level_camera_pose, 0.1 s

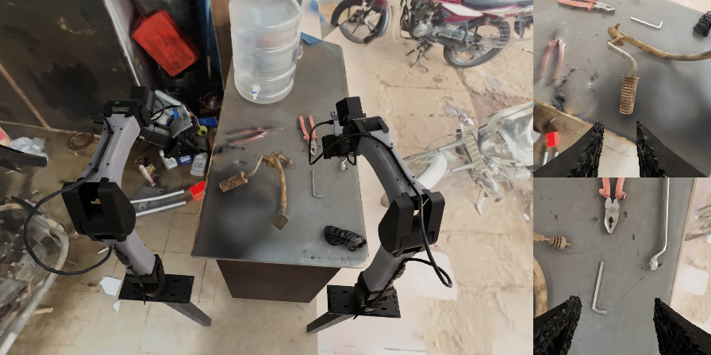R 239 740 566, -1 90 44, 99 -4 10, 64. L -197 692 531, 68 71 17, 31 -7 -95, 30. Camera 922, 2 85 53, 100 -2 0
R560685391499590544599496510064 L451673383568571517531493405030

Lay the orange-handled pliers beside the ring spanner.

R559679389494587548599500512065
